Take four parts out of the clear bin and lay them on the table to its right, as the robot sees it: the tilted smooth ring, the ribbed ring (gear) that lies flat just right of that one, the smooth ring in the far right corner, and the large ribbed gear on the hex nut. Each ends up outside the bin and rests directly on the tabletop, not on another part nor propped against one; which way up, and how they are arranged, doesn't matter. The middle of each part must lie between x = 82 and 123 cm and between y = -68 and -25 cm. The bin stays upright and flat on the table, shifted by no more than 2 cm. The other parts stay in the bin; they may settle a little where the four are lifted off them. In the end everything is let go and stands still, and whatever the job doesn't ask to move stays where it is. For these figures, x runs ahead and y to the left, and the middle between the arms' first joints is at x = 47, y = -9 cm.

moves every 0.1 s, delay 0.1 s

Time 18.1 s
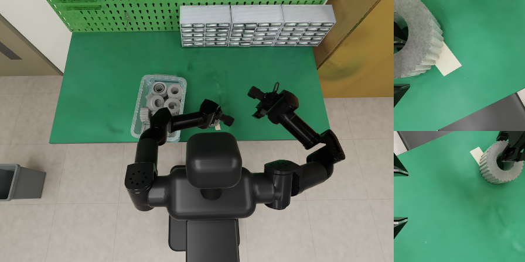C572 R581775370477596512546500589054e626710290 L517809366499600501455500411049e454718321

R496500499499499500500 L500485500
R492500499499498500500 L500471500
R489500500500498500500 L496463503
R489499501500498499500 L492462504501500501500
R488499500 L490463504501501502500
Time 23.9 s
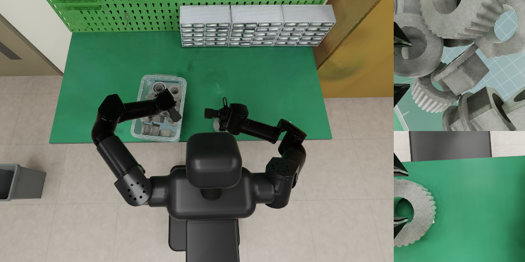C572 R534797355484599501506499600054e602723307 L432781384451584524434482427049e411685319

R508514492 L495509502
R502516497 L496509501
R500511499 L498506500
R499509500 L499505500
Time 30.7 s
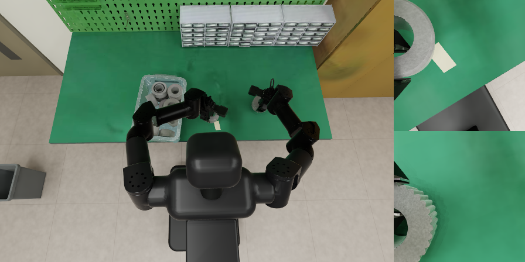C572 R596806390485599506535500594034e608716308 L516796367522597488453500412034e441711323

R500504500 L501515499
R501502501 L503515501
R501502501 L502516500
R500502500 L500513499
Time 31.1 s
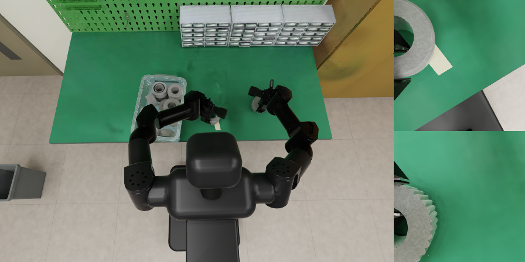C572 R596808390485599505535500594034e607717308 L518803366525596487454500411034e443715322

L499510501
L499509501
R500501501 L499509501
L499508501
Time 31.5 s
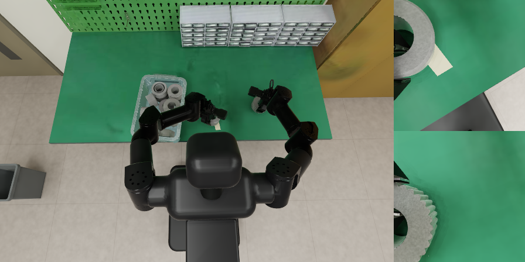C572 R596808390485599505535500594034e607717308 L518806366525596487454500411034e445717321

L499508501
L498508501
L498506500
L498503501
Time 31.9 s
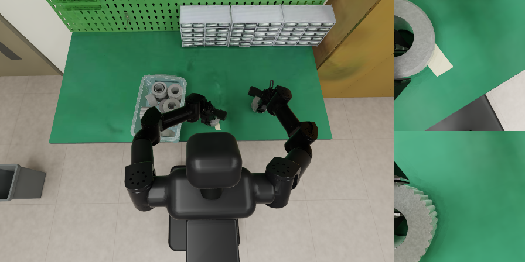C572 R596808390485599506535500594034e607717308 L518809366525596487454500411034e447718321

L499502501
L499502501
L499502501
L498501500
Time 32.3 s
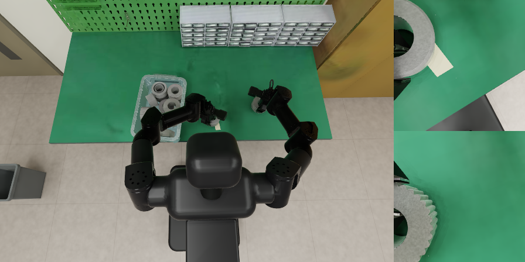C572 R596808390485599506535500594034e607717308 L518809366525596487454500411034e447718321

L498501500
L498501500
L498501501
hold
R500500500500500500515 L499501500500499500514
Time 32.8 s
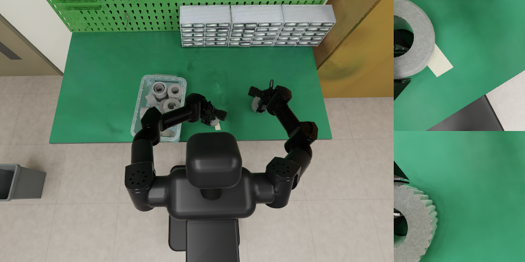C572 R596809390485599506535500594034e607717308 L518809366525596487454500411034e447718320

R500500500500500500515 L499501500500499500514
R500500500500500500513 L499500500500500500511
R500500500500500500505
hold
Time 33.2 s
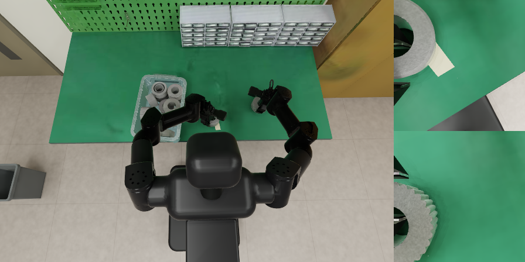C572 R596809390485599506535500594047e607717308 L518810366525596488455500411045e447718320

hold
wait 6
R502486499 L498491501
R505471498 L495482503
R504457497 L493470506
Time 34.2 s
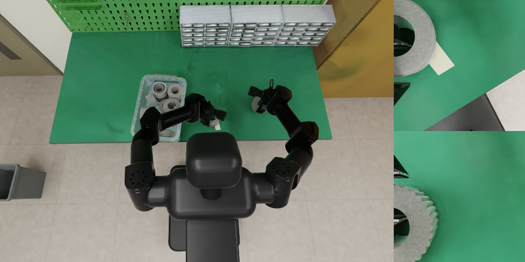C572 R596806390485599505535500594048e609716308 L517807366525596487454500411045e445717321

R500451496 L491463506
R489464495500498501500 L486463507501498500500
R482479495500497501500 L481466507501495501500
R484491494 L485477505501496501500
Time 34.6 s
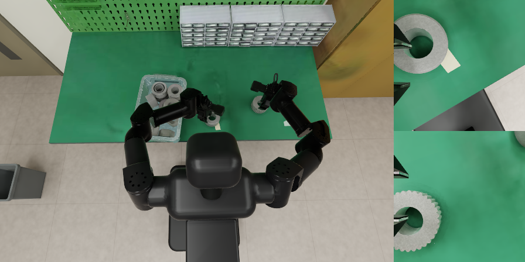C572 R593790388485599505534500594048e616711305 L511793368524596488457500409045e436711322

R482496494500497500500 L484478505501496501500
R480499492 L478477504501494502500
R482501493500498500500 L480480505502495501500
R481501493500497500500 L482479504502495501500
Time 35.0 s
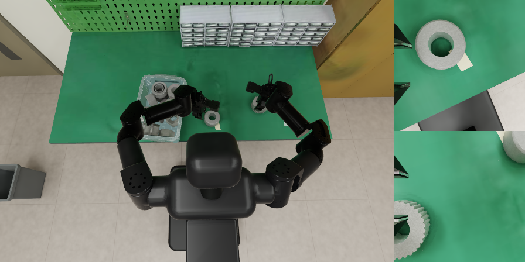C572 R586788385485599505531500595048e616711304 L503785370522597492464501407045e428706322

R479501493 L478477503501494502500
R481501494499498500500 L482480505501495501500
R479501493499497500500 L482481505501495501500
R475501492500497500500 L479481503501494502500
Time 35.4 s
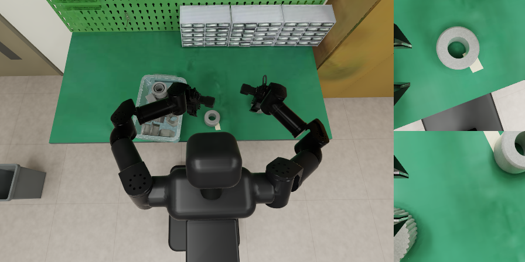C572 R580788383485599504528500596048e615712304 L496778371521598494470501405045e422703321

R469500491500496501500 L478482505502494502500
R470501490500496501500 L481485504502495501500
R471501490500497500500 L482489503501496501508e488498494
R470501490499497500500 L481490504501495501508
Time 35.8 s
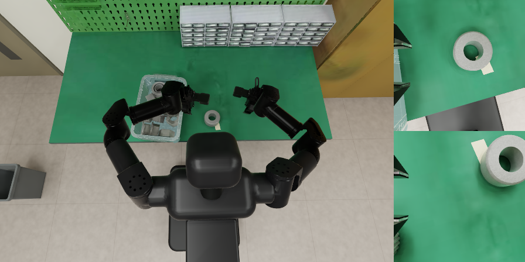C572 R570788380485599504524500597048e613714305 L487772372518598498477502403046e416699319

R469501491499496500500 L481493504501495501506
R470500492500496500500 L480494503501495502500
R470499492500497500500 L480495504501495502500
R471499491500497501500 L480495505501494502500
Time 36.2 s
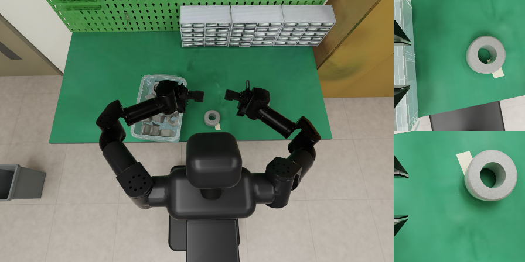C572 R557789376485599503520500598048e609716307 L478769373516599500485503401052e411698316

R470499491500496501500 L478497504501494502500
R471500491500497500500 L479498504502495502500
R470500491499497500500 L479500505502494502500
R470499492500496500500 L479501505502493502500
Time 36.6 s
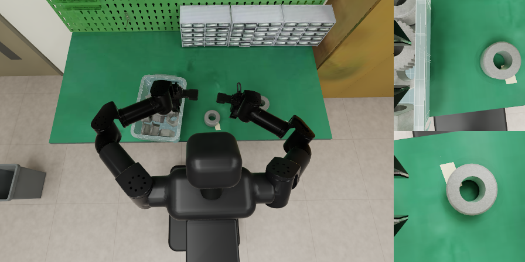C572 R546789372484599502516500599048e604718310 L470768374513599503493504400052e408697314

R470499492500496500500 L479504505502492502500
R470499491500497500500 L481507504502492503500
R470500491500496500500 L483511503501494502500
R471500491500495501500 L485513503
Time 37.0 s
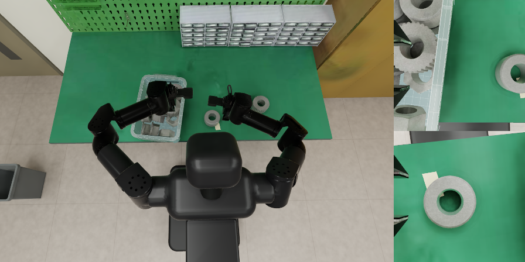C572 R536788369485599502512500599048e599720312 L463770376509599507502506400052e406697312

R482500494500496501500 L490510502
R485502496 L494511502
R485505497 L496512502
R484505495 L495513501
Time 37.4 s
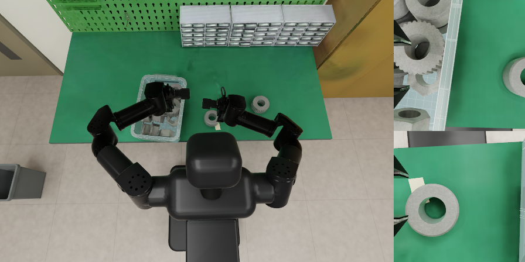C572 R527789367484599502507500600048e595721314 L459774377509599507503507400052e405699311

R490504496499499500500 L497510500
R494506497 L498509500
R495507498 L499508500
R495508498 L499508500
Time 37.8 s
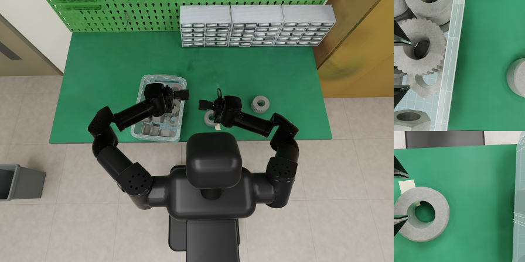C572 R524791366484599501506500600048e592722314 L458777377509599507504506400052e405700310

R495508498 L500508500
R496508498 L500508500
R496507497 L500508500
R497505497 L500506500
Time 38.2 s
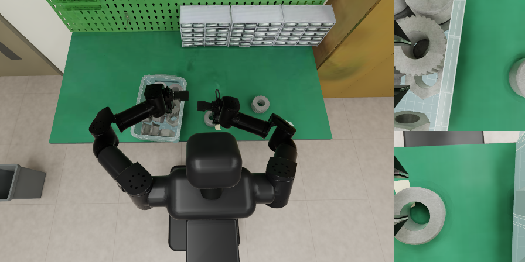C572 R523793365484599501506500600048e590723314 L458779377509599507504506400053e405701310

R499503498 L500503500
hold
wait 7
R499510500500501499500 L501511501
R498519501 L501520501501500501500
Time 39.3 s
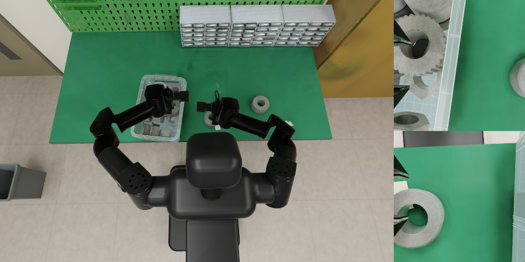C572 R522795365484599501507500600048e589725314 L458781378509599507503507400053e406702310

R496522499 L501523499
R497519498 L501520499
R498510498 L500511500
R498508499 L500510500
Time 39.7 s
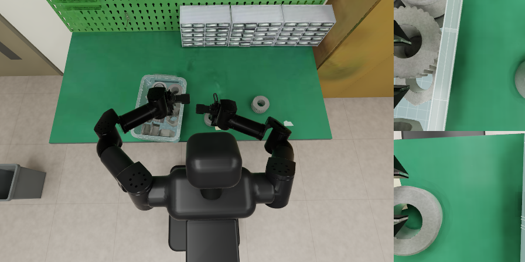C572 R522802365485599501507500600048e587727312 L458788378508599508503507400052e408705311

R497509501 L501510501
R497510500 L501510500
R498506499 L500507500
R498505500 L500506500
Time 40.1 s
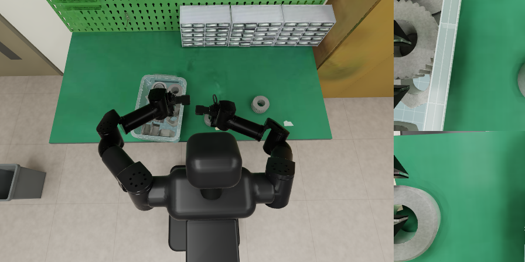C572 R521806365485599501507500600048e585728312 L458792378508599508503507400053e409707311

R498506500 L500507500
R498507500 L501508500
R498507500 L501508500
R498504500 L500505500
